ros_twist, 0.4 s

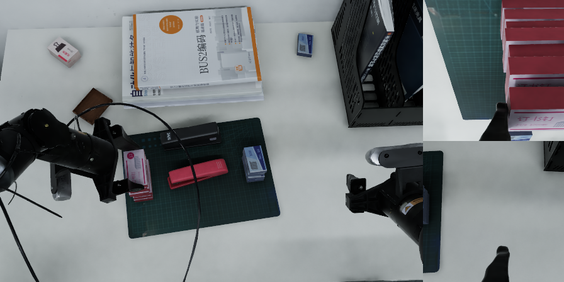R 200 -287 175, 61 4 -79, 6 -100 0, 74. L 253 118 115, 5 -49 -87, 99 11 0, 68. Camera -3 -10 854, 38 -2 -93, -3 -100 0

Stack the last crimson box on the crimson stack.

right_twist: {linear: {x: 0.000, y: 0.000, z: 0.000}, angular: {x: 0.00, y: 0.00, z: 0.00}}
right_gripper: {position: 0.073}
left_twist: {linear: {x: -0.001, y: 0.000, z: -0.002}, angular: {x: 0.00, y: 0.00, z: 0.00}}
left_gripper: {position: 0.062}
